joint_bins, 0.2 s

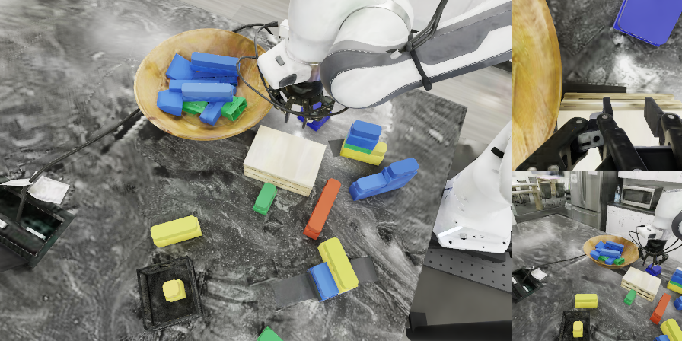R joints -14 -16 13 -146 4 131 -94, 430 -14 95, 1 -1 -100, -100 4 -1, 37. Camera 385 428 697, 13 -43 -89, -95 -31 1

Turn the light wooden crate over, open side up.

128 134 129 124 127 137 129 105
